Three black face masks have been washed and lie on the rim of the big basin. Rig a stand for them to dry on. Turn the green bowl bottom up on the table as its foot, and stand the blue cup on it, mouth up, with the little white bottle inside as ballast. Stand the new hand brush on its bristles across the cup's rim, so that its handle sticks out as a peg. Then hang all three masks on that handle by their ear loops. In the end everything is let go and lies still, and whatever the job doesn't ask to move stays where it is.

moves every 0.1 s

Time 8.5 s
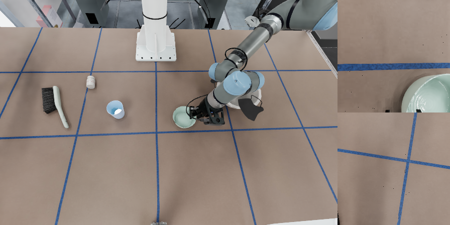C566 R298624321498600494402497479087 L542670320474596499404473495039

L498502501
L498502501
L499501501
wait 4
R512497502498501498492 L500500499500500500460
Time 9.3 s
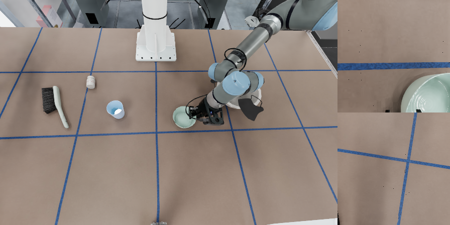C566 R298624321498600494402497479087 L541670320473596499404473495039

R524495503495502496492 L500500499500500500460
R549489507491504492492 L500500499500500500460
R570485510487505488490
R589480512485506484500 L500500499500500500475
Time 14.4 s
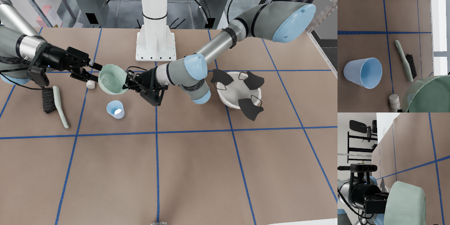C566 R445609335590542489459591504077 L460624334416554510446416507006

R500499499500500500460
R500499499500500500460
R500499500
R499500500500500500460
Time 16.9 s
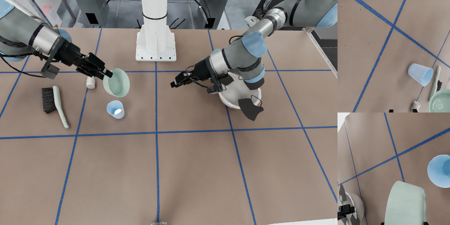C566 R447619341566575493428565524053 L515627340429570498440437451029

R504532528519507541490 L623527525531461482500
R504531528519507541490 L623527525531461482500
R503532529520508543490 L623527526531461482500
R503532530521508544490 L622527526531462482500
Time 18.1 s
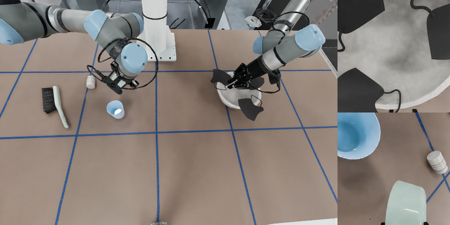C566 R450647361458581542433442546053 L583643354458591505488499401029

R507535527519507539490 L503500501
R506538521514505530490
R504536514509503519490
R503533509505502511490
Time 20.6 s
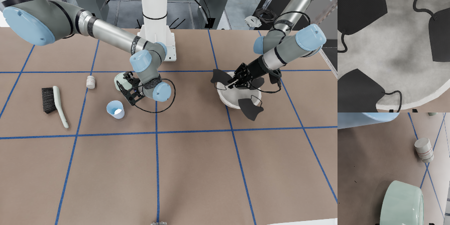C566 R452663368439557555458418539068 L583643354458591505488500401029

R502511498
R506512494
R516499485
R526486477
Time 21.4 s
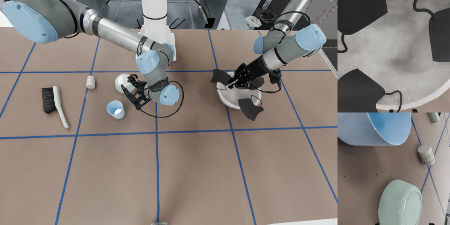C566 R461656357441562552453422540068 L583643354458591505488500401029

R499451423477488466500
R487454417472486459500
R480456416470484457500
R478456417469484456500
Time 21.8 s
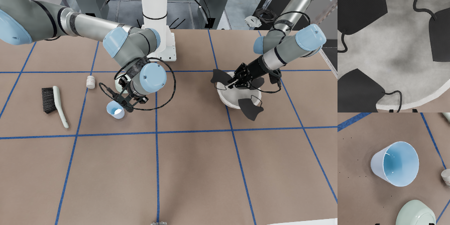C566 R460646338460586531428450547068 L583643354458591505488500401029

R480462429473486462500
R483467441477488468500
R488476460484492478500
R492484476490495486500
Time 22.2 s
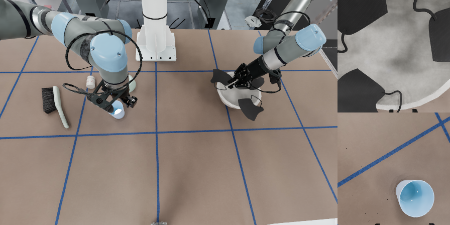C566 R456638323484598509413481546068 L583643354458591505488500401029

R495491487495498493500
R496495493498499496500
R497498496
R498499498
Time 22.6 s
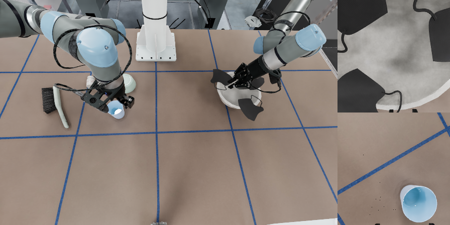C566 R455637321488599506412487545068 L583643354458591505488500401029

R498499499
hold
hold
hold
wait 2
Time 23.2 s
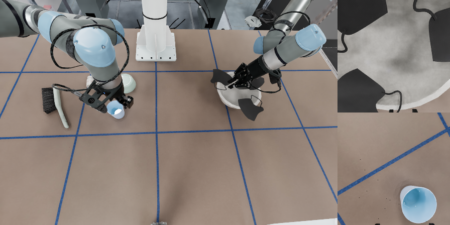C566 R455637320489599506412488545068 L583643354458591505488500401029

R499511501500500501467
R497521501500500501467
R495535501500500501467
R493547502
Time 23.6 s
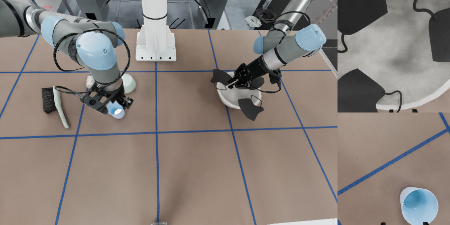C566 R454640320489599506412487545046 L583643354458591505488500401029

R492551502500500500481
R492553503
R493549503
R494545504
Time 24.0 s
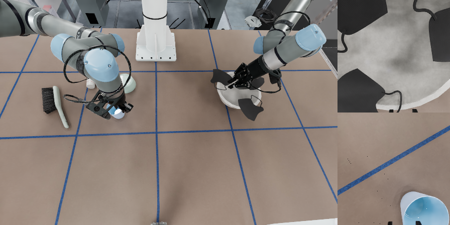C566 R452651321489599506412487545035 L583643354458591505488500401029

R495538503
R496531503
R498522502
R499514502
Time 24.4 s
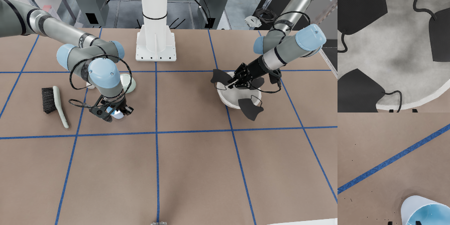C566 R451660321489599506412487545035 L583643354458591505488500401029

R500509502
R500505502
R500504501
R500503501
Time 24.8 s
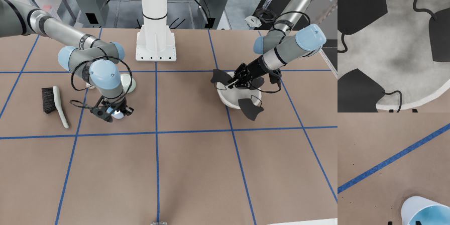C566 R451661321489599506412487545035 L583643354458591505488500401029

R500502501
hold
hold
hold
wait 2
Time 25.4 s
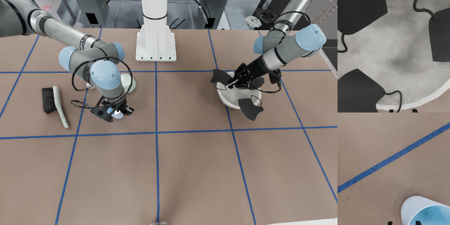C566 R451661322489599506412487545035 L583643354458591505488500401029

R500499499500500500465
R500499499500500500465
R500499499500500500465
hold
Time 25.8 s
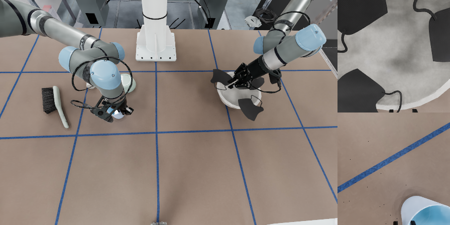C566 R451661322489599506412487545013 L583643354458591505488500401029

R500500499500500500480
R500500499500500500494
R500487500500500500494
R500474500500500500494
R501453508499503500494
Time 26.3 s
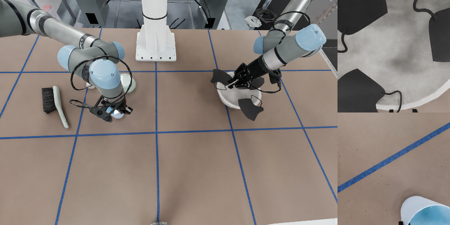C566 R451659322488599506412487545005 L583643354458591505488500401029

R502435516499505500494
R502425537499513500494
R501420556500519500494
R499432578500527500494
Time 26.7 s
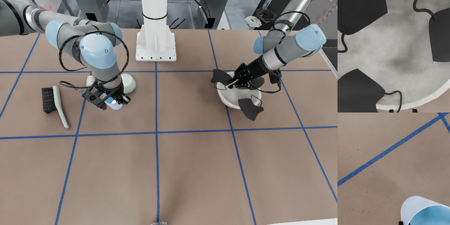C566 R451643329489599507416487553005 L583643354458591505488500401029

R499446594500532500494
R499474600500533500494
R499497599500533500494
R498513583500528500494
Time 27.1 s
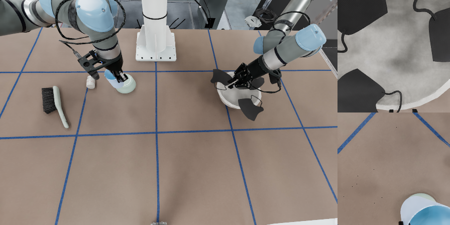C566 R451634351491599509433487573005 L583643354458591505488500401029

R499521568500523500494
R500518546500515499494
R500512529500509499494
R500507516500505499494
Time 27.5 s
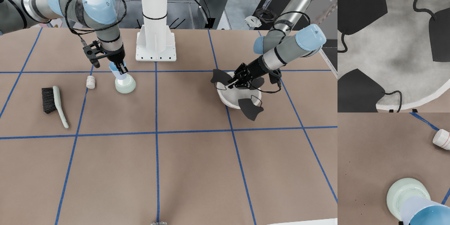C566 R451638364493599511445487582005 L583643354458591505488500401029

R500503509
R500502505
R500501503
hold
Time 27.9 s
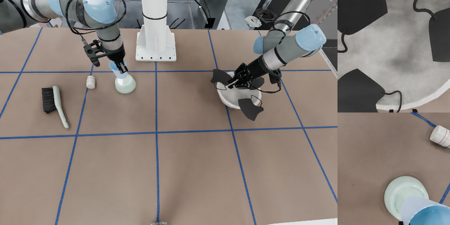C566 R451639365493599511446487583005 L583643354458591505488500401029

hold
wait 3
R500508500
R500517500
R500524500
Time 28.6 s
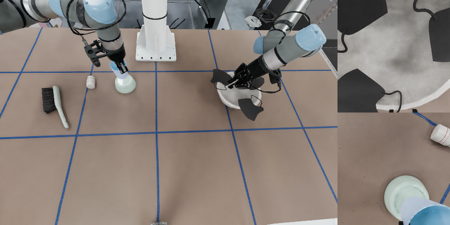C566 R451640366494599511446488583005 L583643354458591505488500401029

R499529501
R499527501
R499524501
R499517500
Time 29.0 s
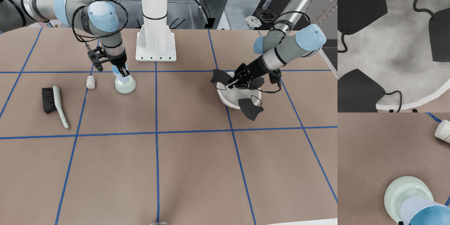C566 R451647366494599511446488583005 L583643354458591505488500401029

R499511500
R499507500
R499504500
R499502500
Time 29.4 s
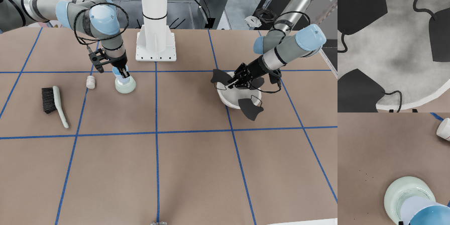C566 R451648366494599511446488583005 L583643354458591505488500401029

hold
hold
hold
hold
R500500500500500500519
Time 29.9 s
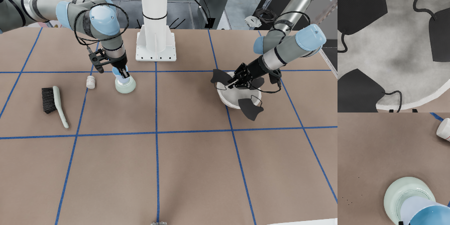C566 R451649366493599511446487583005 L583643354458591505488500401029

R499500499500500500519
R499500499500500500519
R499500499500500500519
R501487498500500500508
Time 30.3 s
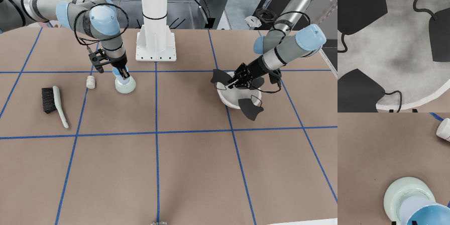C566 R451649366493599511446487583024 L583643354458591505488500401029

R502474497
R500461497499497501500
R498450498498495500500
R480463507493485501500
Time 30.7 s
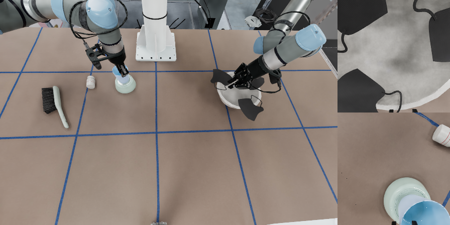C566 R450643365493599511446487583024 L583643354458591505488500401029

R464478515489476502500
R443498525483464503500
R427513534479456504500
R419521538476450504500
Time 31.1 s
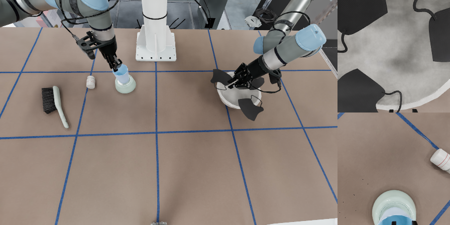C566 R438640371489599495425495566024 L583643354458591505488500401029

R415524540475448504500
R415524540475448504500
R417523540476448504500
R419522539476449503500
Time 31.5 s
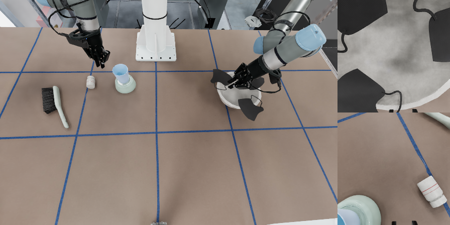C566 R417648380493595471404502529024 L583643354458591505488500401029

R421521538477450503500
R432517532480458503500
R443513527483465502500
R460508518488476502500
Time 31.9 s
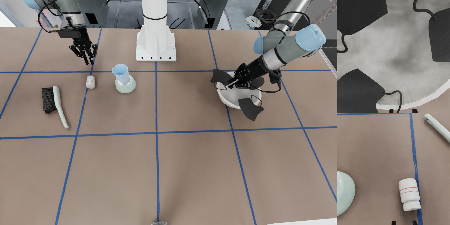C566 R400653389505589454400501492024 L583643354458591505488500401029

R475504511493485501500
R487502506496492500500
R494501503498496500500
R497501502
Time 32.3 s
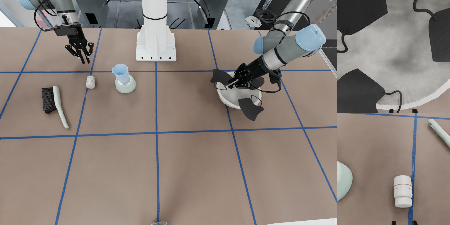C566 R395653390509587451402500483024 L583643354458591505488500401029

hold
hold
hold
hold
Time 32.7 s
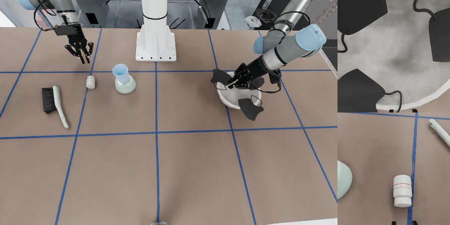C566 R395654391509586451402500482024 L583643354458591505488500401029

hold
hold
R501510493500500500535
R501521487500501500535
R502533479500501500535
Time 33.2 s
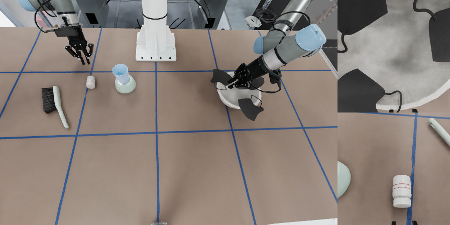C566 R395655390509587451402500482024 L583643354458591505488500401029

R503542475500501500535
R504545473500501500521
R504545474500500499506
R504538477
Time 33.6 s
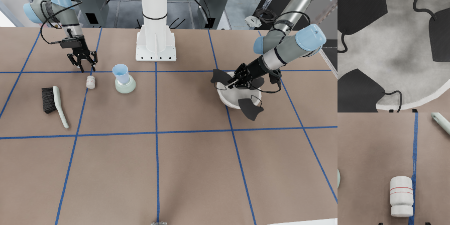C566 R395666384508587451402500482059 L583643354458591505488500401029

R504532481
R504521487
R503513492
R503507495
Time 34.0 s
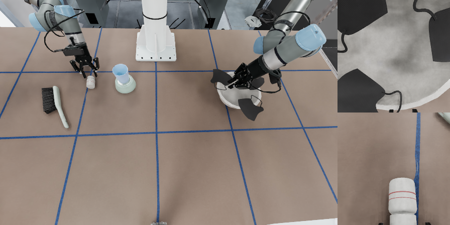C566 R396672380509586451402500482059 L583643354458591505488500401029

R502503497
R502501498
hold
hold
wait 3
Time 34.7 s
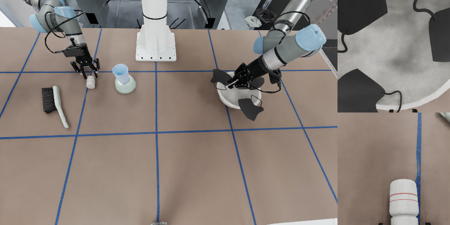C566 R396673379509586451402500482059 L583643354458591505488500401029

hold
hold
R500500500500500501460
R500500500500500501460
R500500500500500501460
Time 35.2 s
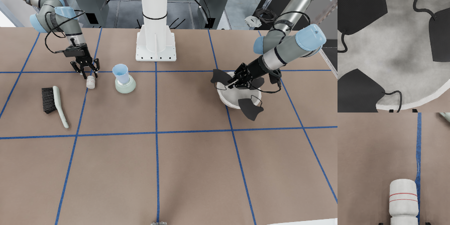C566 R396673379509586451402500482052 L583643354458591505488500401029

hold
R500499500500500500460
R500499500500500500464
R500488500500500500464
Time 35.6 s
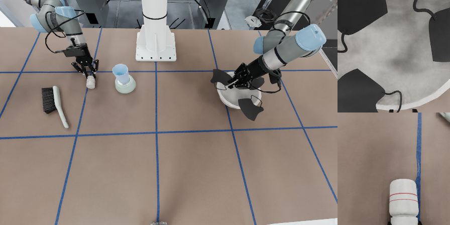C566 R396673380509587451402500482036 L583643354458591505488500401029

R500476500500500500464
R504458495502498505490
R507444490504496510490
R515440481508491520490
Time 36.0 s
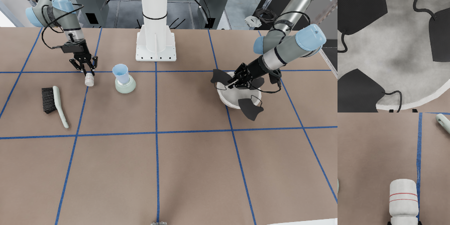C566 R398664378506587452402497481036 L583643354458591505488500401029

R522441473512488527490
R528444469515485532490
R531447467517484535490
R532450468520484536490
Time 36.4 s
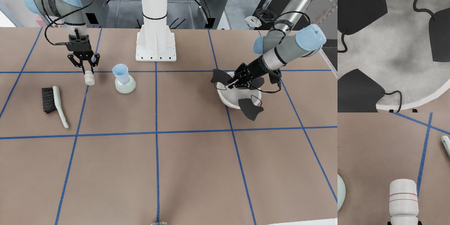C566 R404651372488591461409475468036 L583643354458591505488500401029

R533451470521484536490
R535454474524485536490
R536455478526486535490
R538457483531488534490
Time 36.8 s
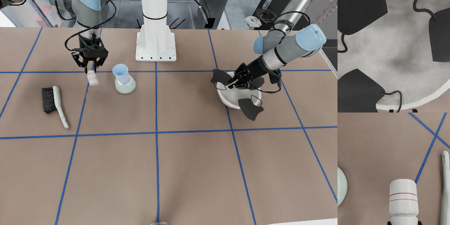C566 R412641365464590475425457450036 L583643354458591505488500401029

R541458487535490534490
R546458493541494531490
R551458497546497530490
R555461508550502524490
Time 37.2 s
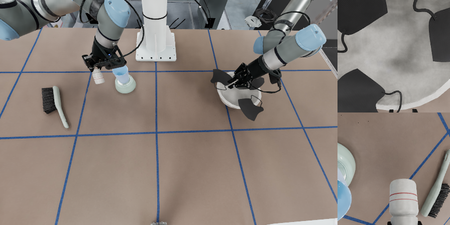C566 R421633363444583496440456434036 L583643354458591505488500401029

R559465516553506520490
R558472526553511514490
R557478533551514509490
R549484532543514505490
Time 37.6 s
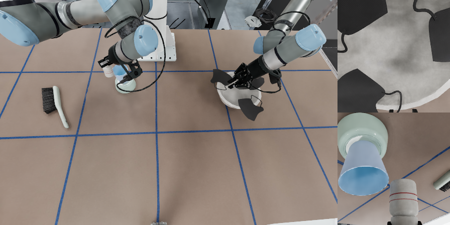C566 R436625368432563537441481422036 L583643354458591505488500401029

R541489529535513503490
R528493520523510501490
R518497512514506500490
R510499506507504500490
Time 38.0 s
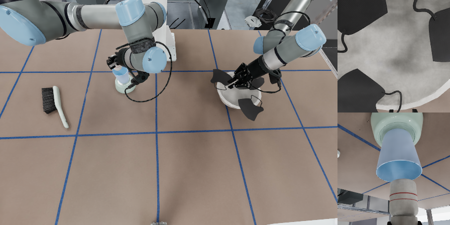C566 R444623374435551556434498425036 L583643354458591505488500401029

R505500502504502500490
R502500501
hold
hold
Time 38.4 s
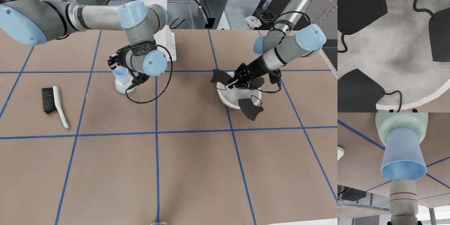C566 R444623374436550558433500426036 L583643354458591505488500401029

hold
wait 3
R500509499
R500518499
R501530498
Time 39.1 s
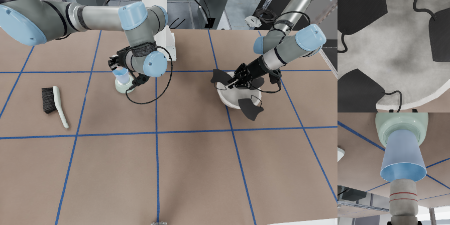C566 R445624374436550558433500426036 L583643354458591505488500401029

R500539499
R500542500
R500541501
R499536501
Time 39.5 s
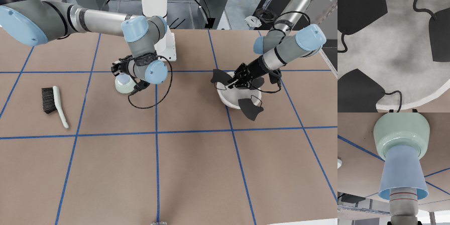C566 R445633373436550558433500426036 L583643354458591505488500401029

R499531501
R499523502
R499515502
R499510502
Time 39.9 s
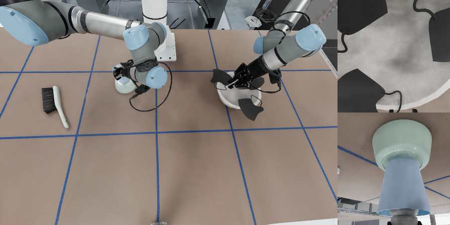C566 R445639373436550558433500426036 L583643354458591505488500401029

R499506502
R498504502
R498503502
R498502502
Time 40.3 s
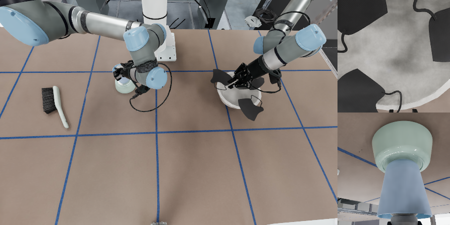C566 R445640373436550558433500426036 L583643354458591505488500401029

R499501501
hold
hold
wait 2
R500500500500500500514
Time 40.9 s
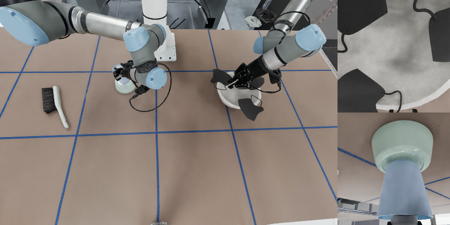C566 R445640374436550558433500426036 L583643354458591505488500401029

R501500500500500500514
R501500500500500500514
R501500500500500500514
R500489499500500500511
